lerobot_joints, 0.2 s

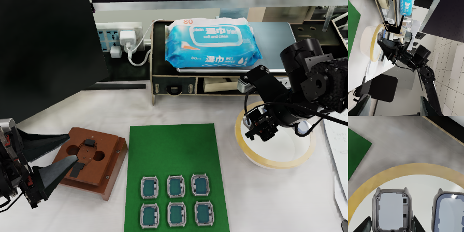R joints 11 109 81 -39 -9 -19, 430 -184 75, 32 23 -92, 54 -84 -2, 36. L joints 6 78 29 35 68 -87, 321 181 183, 46 -88 -9, 22 1 98, 48. Camera 72 19 604, 59 -3 -80, -5 -100 0
{"right_j1.pos": 11.5, "right_j2.pos": 109.4, "right_j3.pos": 81.0, "right_j4.pos": -38.5, "right_j5.pos": -9.4, "right_j6.pos": -18.8, "right_grip.pos": 41, "left_j1.pos": 6.4, "left_j2.pos": 78.0, "left_j3.pos": 29.3, "left_j4.pos": 35.0, "left_j5.pos": 68.0, "left_j6.pos": -86.6, "left_grip.pos": 54}

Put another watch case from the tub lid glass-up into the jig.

{"right_j1.pos": 11.3, "right_j2.pos": 106.6, "right_j3.pos": 82.1, "right_j4.pos": -42.3, "right_j5.pos": -13.8, "right_j6.pos": -14.5, "right_grip.pos": 29, "left_j1.pos": -1.5, "left_j2.pos": 78.0, "left_j3.pos": 28.2, "left_j4.pos": 39.6, "left_j5.pos": 60.0, "left_j6.pos": -90.5, "left_grip.pos": 55}
